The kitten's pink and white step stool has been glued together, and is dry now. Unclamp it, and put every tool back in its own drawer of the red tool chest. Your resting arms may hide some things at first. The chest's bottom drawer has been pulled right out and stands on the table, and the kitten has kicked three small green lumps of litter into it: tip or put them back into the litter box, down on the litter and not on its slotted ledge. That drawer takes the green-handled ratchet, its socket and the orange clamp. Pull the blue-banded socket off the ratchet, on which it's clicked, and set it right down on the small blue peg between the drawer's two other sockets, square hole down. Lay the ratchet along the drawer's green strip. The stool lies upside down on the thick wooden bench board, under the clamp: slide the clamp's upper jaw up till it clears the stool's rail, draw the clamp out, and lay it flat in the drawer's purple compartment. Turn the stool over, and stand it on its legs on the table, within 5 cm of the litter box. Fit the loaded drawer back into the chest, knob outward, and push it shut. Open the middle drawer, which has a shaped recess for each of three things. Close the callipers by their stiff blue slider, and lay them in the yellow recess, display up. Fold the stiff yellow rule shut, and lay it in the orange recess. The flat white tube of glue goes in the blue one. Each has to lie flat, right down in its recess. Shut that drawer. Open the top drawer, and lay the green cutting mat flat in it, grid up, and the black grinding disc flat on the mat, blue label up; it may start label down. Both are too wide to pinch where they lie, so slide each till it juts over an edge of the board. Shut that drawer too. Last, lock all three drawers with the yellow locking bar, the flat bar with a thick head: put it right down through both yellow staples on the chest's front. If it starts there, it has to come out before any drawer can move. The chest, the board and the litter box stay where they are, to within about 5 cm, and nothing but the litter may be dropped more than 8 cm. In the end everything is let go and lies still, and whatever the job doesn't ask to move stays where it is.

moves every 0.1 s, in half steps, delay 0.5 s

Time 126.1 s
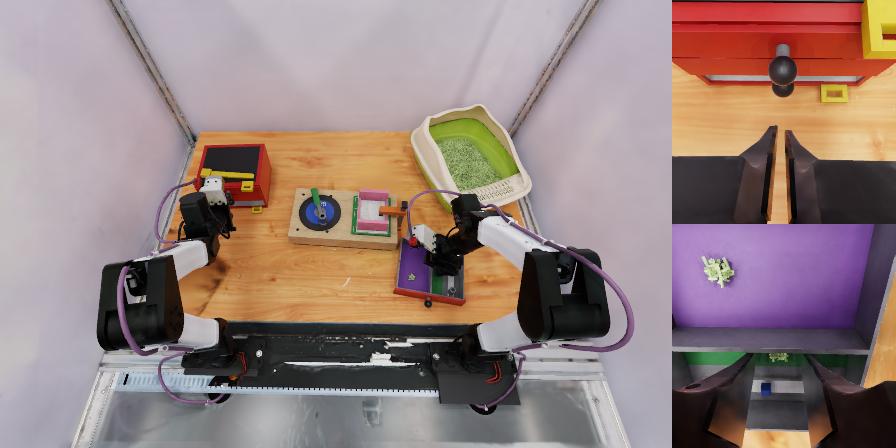C559 R562709337463593504520504598038 L414697376496553585600501504007

hold
R500498502502500500462
R500498502502500500462
R500498500502502500475
R502498498500502500483
R502498498500502500483
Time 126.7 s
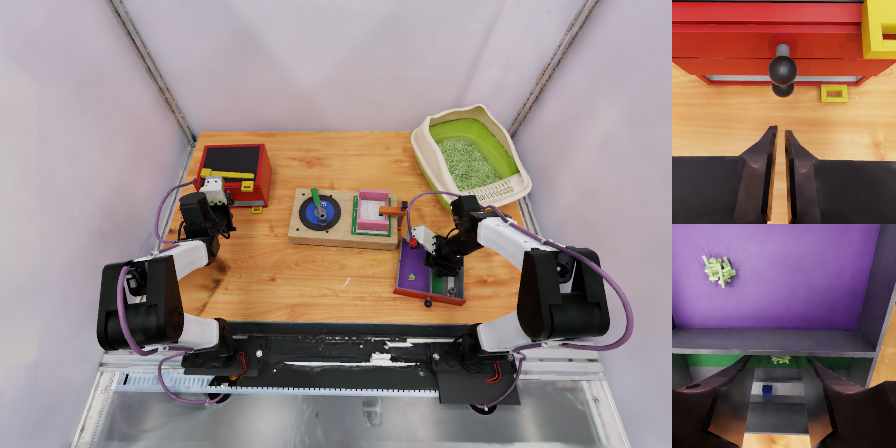C559 R562709337463593504519503598032 L414697376496553585600501504007

R501498496500502500483
R502464498
R502432498
R514402530500516498490
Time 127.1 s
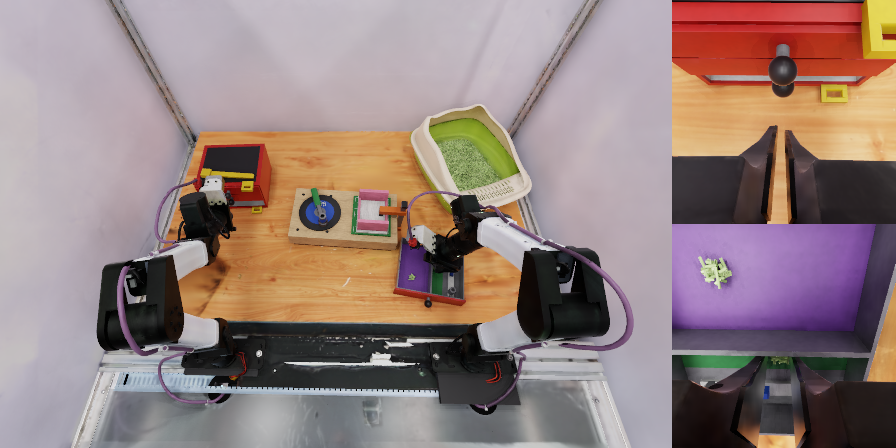C559 R562709337463593505519502598018 L414697376496553585600501504007

R525382567501532496490
R541384598501550494490
R550398605495562493490
R554410602491570494490
R552410604491572496490
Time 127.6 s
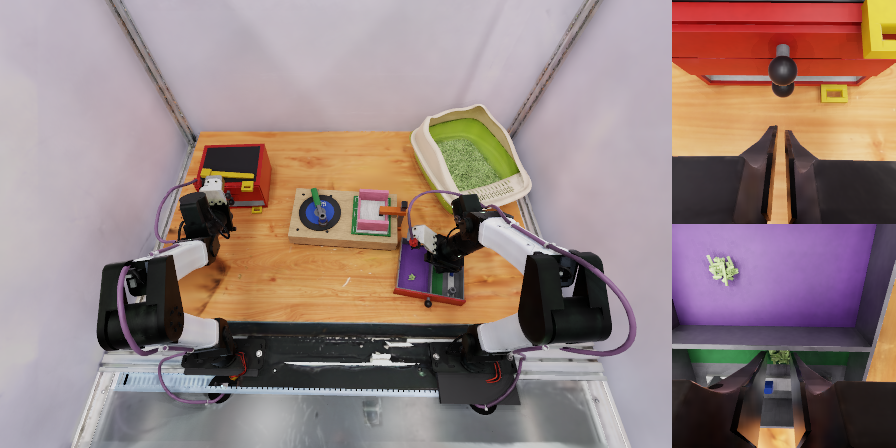C559 R562704337463593506520502598018 L414697376496553585600501504007

R553410610495576497490
R556414616498580500490
R565436620500584502490
R572454623503588506490
